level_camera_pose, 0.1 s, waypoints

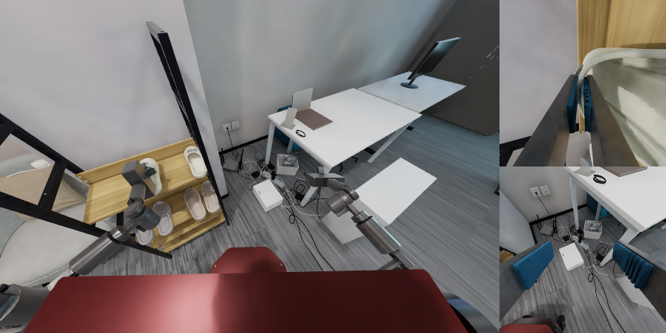R 358 631 476, -1 64 77, 100 0 1, 74. L -506 516 429, -47 29 83, 14 96 -25, 6. Base. Camera 1002, 0 77 64, 100 0 0
R589658369499564577600500501074 L374629357453529583514596475006 B500500500

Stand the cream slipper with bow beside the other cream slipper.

R589657369499564577600500501074 L379629361457529586513596474000 B500500499
